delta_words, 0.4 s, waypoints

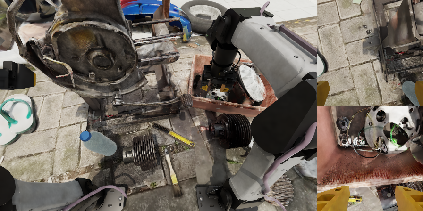R 216 394 314, 15 99 -1, 95 -15 -27, 49. L -390 252 229, 2 88 48, 100 -2 -2, 94. Camera 565, -1 86 51, 100 1 0

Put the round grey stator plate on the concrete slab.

R right 12 down 63 away 53 tipnear 5 cw 2 tipright 13 open 1 L right 0
